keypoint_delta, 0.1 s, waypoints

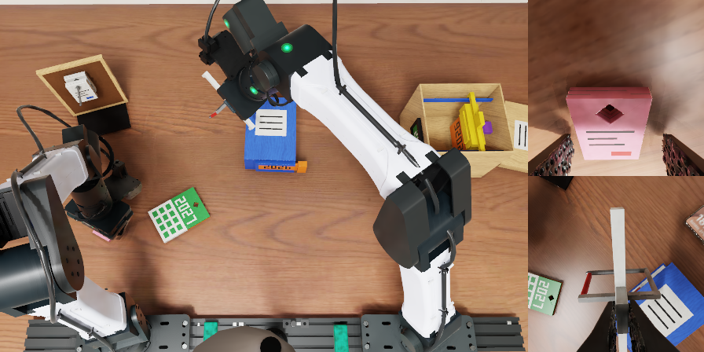R -55 688 394, -41 88 24, 64 9 76, 8. L -314 864 201, -9 97 -21, 88 -2 -47, 58. Camera 883, 0 94 34, 100 0 0

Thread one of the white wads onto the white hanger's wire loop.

R501501500504500506495499494 L498468522502503504493499508
